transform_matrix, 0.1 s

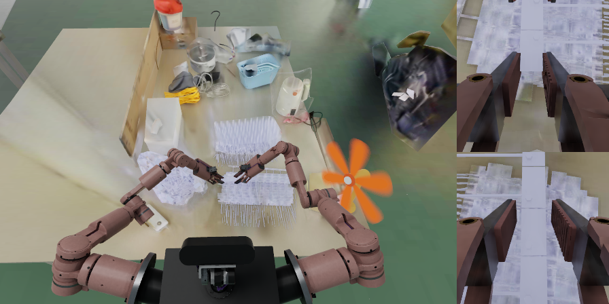R 502 -81 87, -4 59 -81, 100 5 -1, 30. L 498 3 89, 3 -61 -79, -100 -5 1, 18. Camera -138 -23 1267, 57 -1 -82, -2 -100 0
right matrix: -0.040 0.999 -0.037 0.502 0.809 0.054 0.585 -0.081 0.586 -0.006 -0.810 0.087; gripper: 0.030
left matrix: 0.044 -0.999 0.026 0.498 -0.790 -0.051 -0.611 0.003 0.611 0.006 -0.791 0.089; gripper: 0.018

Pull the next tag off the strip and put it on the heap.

right matrix: -0.039 0.999 -0.035 0.502 0.808 0.052 0.587 -0.078 0.588 -0.005 -0.809 0.083; gripper: 0.032
left matrix: 0.048 -0.998 0.027 0.498 -0.796 -0.055 -0.603 0.005 0.603 0.008 -0.797 0.090; gripper: 0.009
